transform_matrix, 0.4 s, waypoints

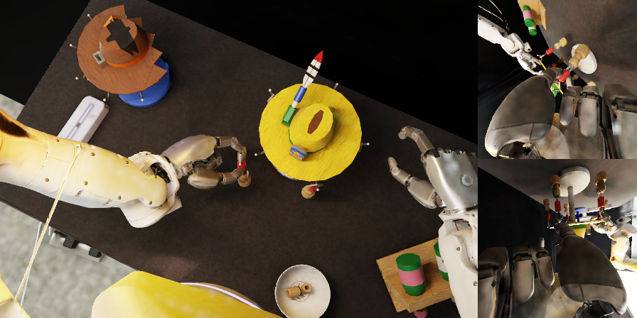R 555 -149 182, 30 67 -68, -88 -8 -47, 38, tips -45 -70 196, -43 -119 200, -22 -78 100, -2 -81 93, 16 -87 81. L 401 108 136, 18 -82 -54, 86 40 -32, 13, tips -40 84 187, -39 110 193, -20 79 100, 0 81 94, 18 85 83. Camera 246 37 955, 20 10 -98, 45 -90 0
right matrix: 0.366 -0.880 0.303 0.555 -0.737 -0.075 0.672 -0.149 -0.568 -0.469 -0.676 0.182; gripper: 0.038; thumb: -0.045 -0.070 0.196; index: -0.043 -0.119 0.200; middle: -0.022 -0.078 0.100; ring: -0.002 -0.081 0.093; little: 0.016 -0.087 0.081
left matrix: -0.474 0.862 0.181 0.401 0.407 0.397 -0.823 0.108 -0.781 -0.316 -0.538 0.136; gripper: 0.013; thumb: -0.040 0.084 0.187; index: -0.039 0.110 0.193; middle: -0.020 0.079 0.100; ring: 0.000 0.081 0.094; little: 0.018 0.085 0.083

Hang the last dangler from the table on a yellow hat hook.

right matrix: 0.367 -0.879 0.303 0.555 -0.737 -0.076 0.672 -0.149 -0.568 -0.470 -0.676 0.182; thumb: -0.046 -0.070 0.197; index: -0.043 -0.120 0.200; middle: -0.022 -0.078 0.099
left matrix: -0.475 0.861 0.182 0.405 0.404 0.397 -0.824 0.098 -0.782 -0.318 -0.537 0.136; gripper: 0.000
